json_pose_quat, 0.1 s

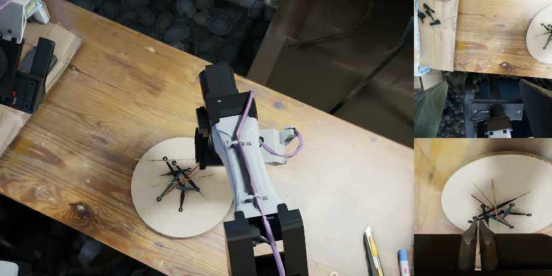R 344 13 65, 5 3 -100, -93 -36 -6, 2. L 271 279 327, 49 2 -87, 2 -100 -1, 87. Camera 20 -113 1111, 33 12 -94, 35 -94 0
{"right": {"position": [0.344, 0.013, 0.065], "rotation": [0.027, -0.825, 0.565, -0.010], "gripper": 0.002}, "left": {"position": [0.271, 0.279, 0.327], "rotation": [0.008, -0.968, -0.006, -0.251], "gripper": 0.087}}

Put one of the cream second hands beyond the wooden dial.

{"right": {"position": [0.391, 0.001, 0.059], "rotation": [0.025, -0.789, 0.614, -0.018], "gripper": 0.001}}
